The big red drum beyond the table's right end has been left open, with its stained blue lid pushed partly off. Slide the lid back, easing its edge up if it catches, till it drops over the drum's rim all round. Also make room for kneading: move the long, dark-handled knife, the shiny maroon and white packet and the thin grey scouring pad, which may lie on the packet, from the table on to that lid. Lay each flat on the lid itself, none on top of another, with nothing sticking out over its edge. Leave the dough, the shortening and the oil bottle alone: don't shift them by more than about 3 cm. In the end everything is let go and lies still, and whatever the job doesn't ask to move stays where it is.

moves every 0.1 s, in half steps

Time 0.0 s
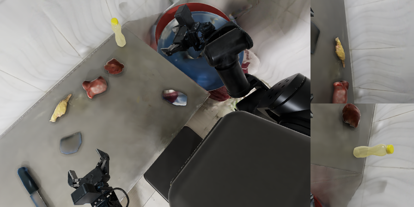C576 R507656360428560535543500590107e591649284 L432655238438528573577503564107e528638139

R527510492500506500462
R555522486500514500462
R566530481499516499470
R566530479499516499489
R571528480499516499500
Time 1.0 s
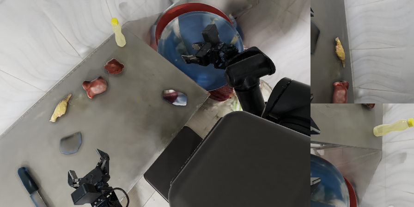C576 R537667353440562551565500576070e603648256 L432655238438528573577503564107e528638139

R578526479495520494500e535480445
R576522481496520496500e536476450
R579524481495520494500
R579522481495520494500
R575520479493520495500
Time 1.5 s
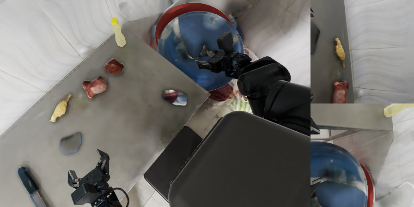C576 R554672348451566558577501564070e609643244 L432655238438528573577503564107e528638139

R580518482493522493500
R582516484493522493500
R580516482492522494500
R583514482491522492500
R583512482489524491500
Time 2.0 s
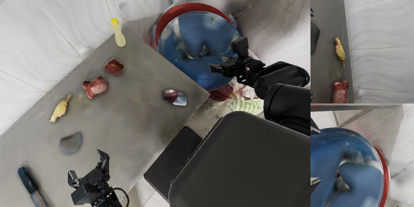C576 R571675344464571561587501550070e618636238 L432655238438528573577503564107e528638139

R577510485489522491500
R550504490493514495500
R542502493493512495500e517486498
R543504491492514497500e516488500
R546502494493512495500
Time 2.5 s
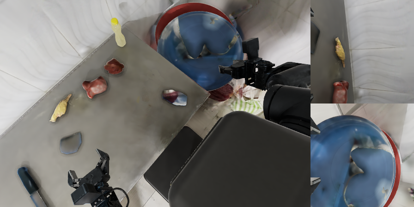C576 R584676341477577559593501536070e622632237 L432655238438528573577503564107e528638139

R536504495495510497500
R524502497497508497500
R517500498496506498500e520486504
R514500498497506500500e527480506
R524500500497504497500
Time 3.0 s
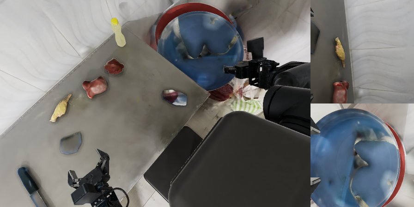C576 R589676341481579558595501530070e625630238 L432655238438528573577503564107e528638139

R520502496496504498500
R518500500497506497500
R516500500499506499500e524480506
R508500501e534470505
R513506497
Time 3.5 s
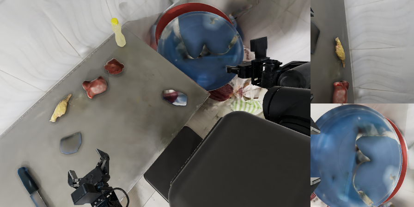C576 R592676340484580557596500527070e628627238 L432655238438528573577503564107e528638139

R504504496
hold
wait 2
R500530494497500500500
R501560489
R497572481
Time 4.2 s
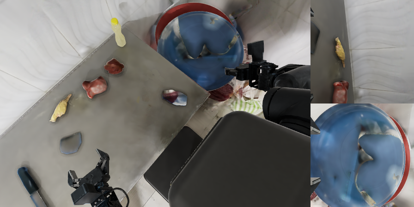C576 R593683340484580557596500527070e629626237 L432655238438528573577503564107e528638139

R496574477494502500500e521474497
R497576479e525474507
R504580478493498498500
R501580477494498500500
R498576483
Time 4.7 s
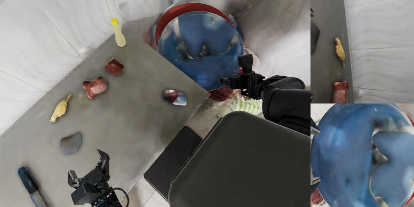C576 R593701336485582555596500526070e632623237 L432655238438528573577503564107e528638139

R495576483496502501500e510500520
R494576484e514498528
R500576484
R500578482496500498500
R494574484e497516527
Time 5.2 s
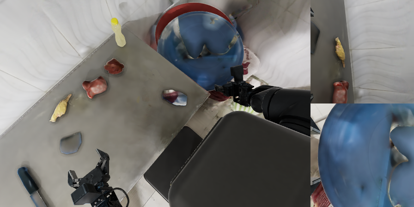C576 R593718333486583554597500525070e632625241 L432655238438528573577503564107e528638139

R492574488e499514533
R498576486497498500500
R495576486496500501500
R492574488
R492572488497500500500e481528530
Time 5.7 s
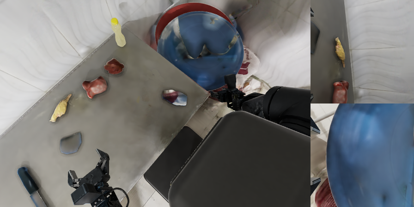C576 R593738329486584552597501525070e628631247 L432655238438528573577503564107e528638139

R491574487e482526534
R495574491497500500500
R494568490
R490558509
R486554523
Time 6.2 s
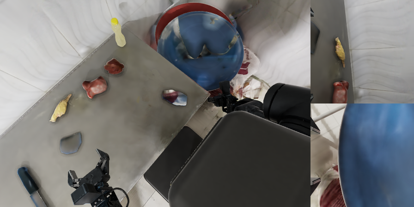C576 R593755327487585551597501524070e622638254 L432655238438528573577503564107e528638139

R482528540e480522550
R481508548e493510549
R487498552
R487500546
R484488554
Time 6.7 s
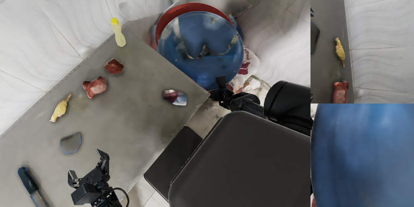C576 R591758336487585551597501524070e619641262 L432655238438528573577503564107e528638139

R483474568
R485468567
R485468567505500503500
R484474557
R483470566
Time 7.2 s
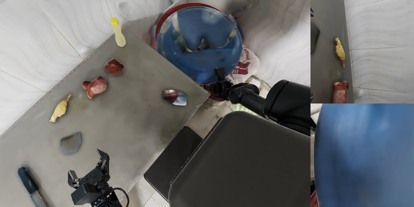C576 R589754346486586549597501524070e618641269 L432655238438528573577503564107e528638139

R483466571
R484474570
R483484568
R483490563
R482492558
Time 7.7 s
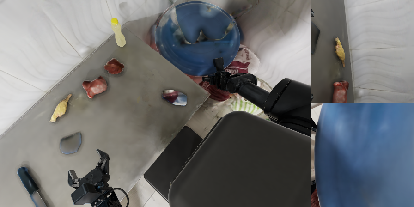C576 R587751361486586550597501524070e615641278 L432655238438528573577503564107e528638139

R486492544
R488496538
R488502532
R488502529
R490500528
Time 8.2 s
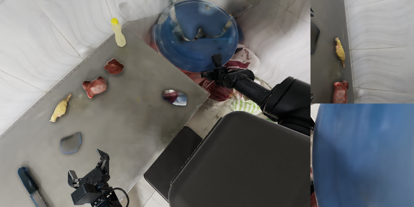C576 R585752367486586550597502524070e611642284 L432655238438528573577503564107e528638139

R492498521
R492496521
R490496522
R491496524
R491496524
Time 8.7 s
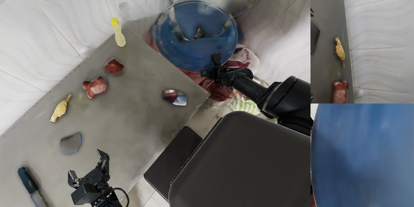C576 R585753369486586549597502524070e608643286 L432655238438528573577503564107e528638139

R492494521
R493490519
R492488518
R492488518
R492488518
R492488518
R493490517
R493490517
R493488517
R493488517
R493488517
R495490515
R495490515
R495490515
R495490515
R495490515
R501478489504500499500 L485504489496500496460
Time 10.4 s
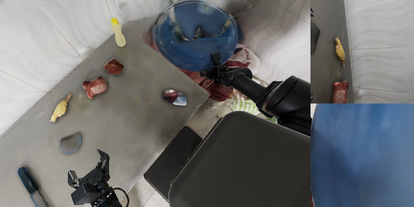C576 R584753369487586549597501524070e609642286 L432655238438529573577502564103e527638139

R508468461 L469510480491500492460
R516470443501502499500 L459504475490500495465e442502474
R514460450499500499500 L463500479492500497484e438496466
R510448457499496499500 L467506478490502498500
R508436466 L469506480493500495500
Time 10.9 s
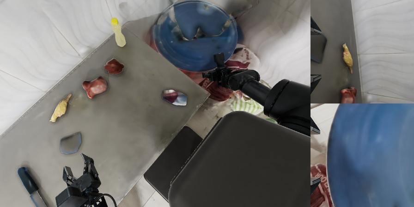C576 R584742362486584552597501525070e620639276 L425657233440537571577502563064e517638135

R512464474 L478504487
R507464472496494498522 L478502487496500498500e464494484
R502452463496490498522 L477508486493502495500e457492479
R501436465500488497516e540468464 L469510477490500495500
R508464469499494499505e523482472 L478502487
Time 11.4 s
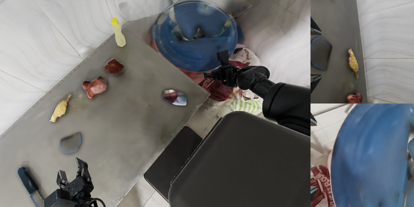C576 R583727357483584552595500531091e629632271 L420659229443543569578502563064e510638133

R505466469499494499500 L478502487495500497500
R501454462497492500500 L475506484493500495500
R500440460499488499500 L467504481493500495500
R507464472497492497500 L479502489
R506464471497492497500 L478502487496498498500
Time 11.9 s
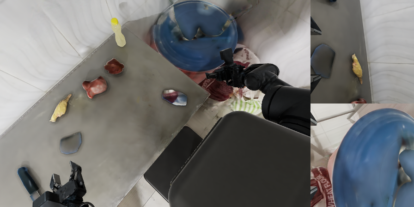C576 R582714352478583551592501538092e636625266 L414661226444549567578502563064e504639133

R501452465499492499500 L477508483493500495500
R500440460500488497500e526466469 L470508481492500494500
R505466469499492499500 L478502487
R502466469499492499500 L478500487496498498500
R497454463499490499500 L475506484495500494500
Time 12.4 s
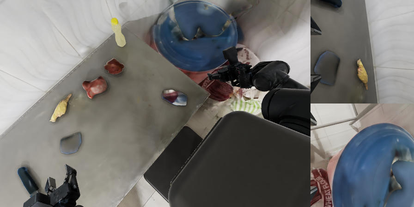C576 R579701345474583550589500546092e641618262 L409663222447555564578502563064e498639134

R493442458499486499500 L470506481495500494500
R503466470499492499500 L478502487
R495470467499490499500 L479504489495498497500
R484460458499484499500 L475506484492500494500
R476450452499480499500 L467504481493500495500
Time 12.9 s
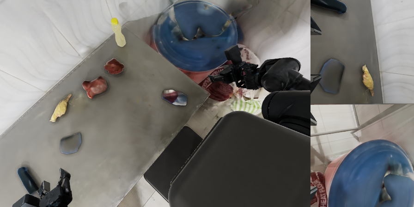C576 R574689338467582547582500557092e645611259 L403664218449561561578501563064e491638134

R491472468499488499500e508482485 L478502487
R485478465499488499500e505486488 L477506486493498495500
R473472457499482499500 L470508478491498492500
R477476465497484500500 L473502484496500496500
R475482463499484499500 L471504483495500494500
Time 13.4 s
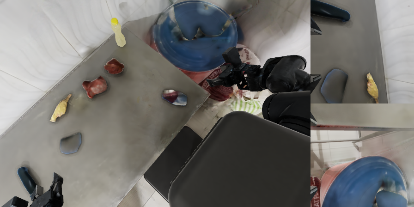C576 R568681331461581543574500567092e647606259 L398666214452566558577501563064e484637134

R464482457500480500500 L463510476491498492500
R454478448500474500500 L455508473491498492500
R451486447499474499500 L458510473489498491500
R448492447497472500500 L456512472489498491500
R446494451499472501500 L456510475489498491500e447466494
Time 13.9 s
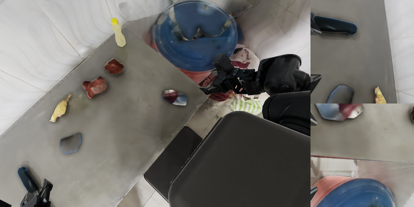C576 R555676320451580534557500582092e648603265 L388669208457575551576500564064e472632135

R443496451500474500500 L458512473489498491500e447462494
R441502451500474500500 L457510469488498492500
R439502455499472501500 L459512472489498491500
R465504472499484501500 L475506484495500494500
R469504477500486500500 L477504486495500494500
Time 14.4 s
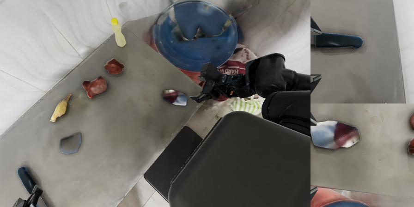C576 R542675311444579525541500591092e646606275 L380671202462581544576500565064e463625134

R466508474500486500500 L475508484492498494500
R465508475500484500500 L473506484493498495500
R473508479499488499500 L479504489496500496500e475472498
R481508485499490499500 L482504489495500497500e478472496
R484508488500492500500 L484504488495498497500
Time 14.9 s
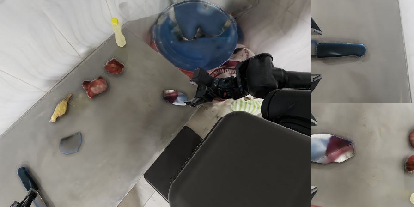C576 R534676306441579518529500596092e643609284 L374673198465585540575500566064e456619135

R489508491 L491502492
R492508491499496499500 L492500494
R495508491499496499500e493496525 L493502495497500500500
R495508491499496499500e493494525 L492502494
R496508490497494497500 L492502494497500497500e487482498
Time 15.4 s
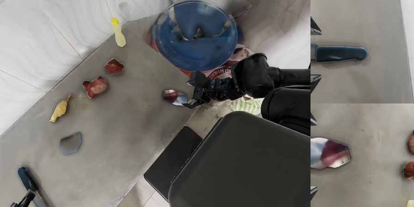C576 R531676304440578516525500597092e641609289 L373674197466586538575500566064e455617135

R495508491 L492502494e487480498
R498508494 L492500494
R502508496
R504506499
R507506499
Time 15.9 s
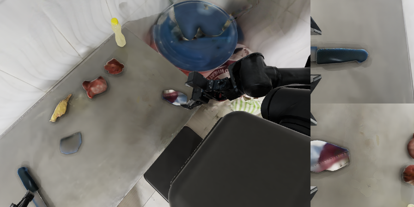C576 R529676303440579515524500597092e640610291 L372674196467587538575500566064e453615135

R507506499
R507508499
R504506499
R503504497
hold
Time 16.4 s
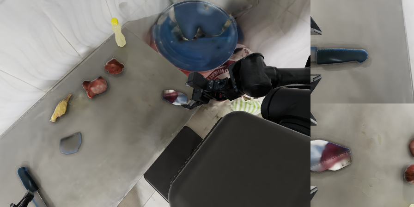C576 R530677303441579515524500597092e639611291 L372674196467587538575500566064e453615135

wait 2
R484524503501498501500 L494526511
R471542507 L489546521500502500500
R468544507 L493552522
R470530508501496501500 L493540519500502500500
R475522508 L493532517
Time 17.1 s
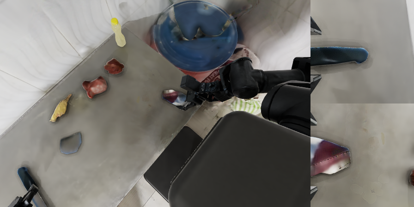C576 R525686304440579514523500597092e635616294 L369683200467586538576501565064e452618139

R477518507 L493526514
R481514506 L494520511
R484510503 L495516510
R487510503 L498514507
R489510502 L498514507
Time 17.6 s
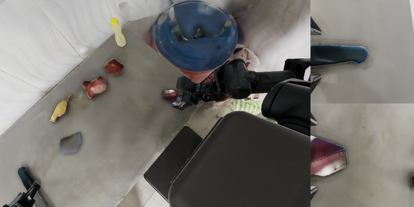C576 R522689305440579514522500597092e632619295 L368687202467586538576500565064e451620142

R491506502 L500510506
R491504502 L500510506
R490506504 L497510505
R493506504 L497510505
R496502501500500500465 L500506506500502500460
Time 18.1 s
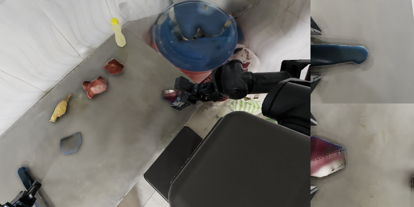C576 R520691305440579514522500597088e630621295 L367689203467586538576500565059e450620144

R496500501500500500465 L501502501500502500460
R499498501500500500473 L501500501499500499467
R501502504500500500487 L501500499499500499480
R503502503500500500488 L500502500500500500480
R501502501501500499488 L500502500500500500480
